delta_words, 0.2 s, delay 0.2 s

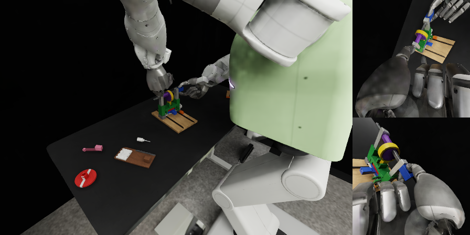R 18 413 873, -99 3 -11, -3 -100 0, 20, tips -43 -82 195, -42 -110 196, -24 -79 96, -4 -83 91, 16 -88 80. L -70 322 713, 22 56 80, 27 75 -60, 30, tips -45 74 197, -44 113 197, -25 76 99, -5 79 94, 14 82 85. Camera 564, 0 57 82, 100 0 0

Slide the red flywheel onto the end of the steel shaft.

R right 0 tipaway 0 close 20t500501500 L left 9 up 30 near 31 cw 4 tipleft 6 open 2t500500500i500500500r500500500
